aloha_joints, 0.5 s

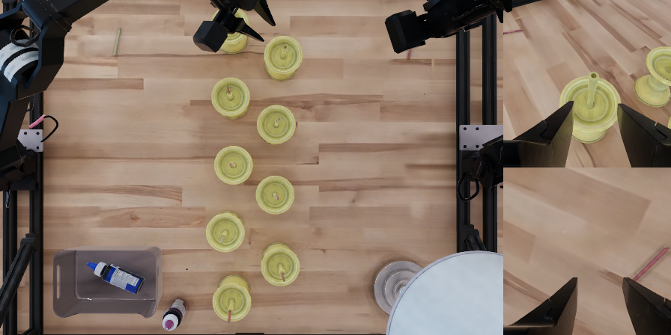R joints -65 91 61 -55 -16 6, 241 -300 84, -3 29 -96, 34 -90 -29, 31. L joints 40 136 122 -55 51 63, 237 -24 142, -45 -66 -60, -84 55 3, 30. Camera -7 -5 852, 0 0 -100, 0 -100 0
[0.707, 2.379, 2.133, -0.967, 0.886, 1.096, 0.37, -1.127, 1.592, 1.072, -0.958, -0.271, 0.098, 0.39]

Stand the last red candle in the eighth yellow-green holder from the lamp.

[0.707, 2.379, 2.133, -0.967, 0.885, 1.096, 0.37, -1.144, 1.622, 1.079, -0.974, -0.203, 0.243, 0.41]
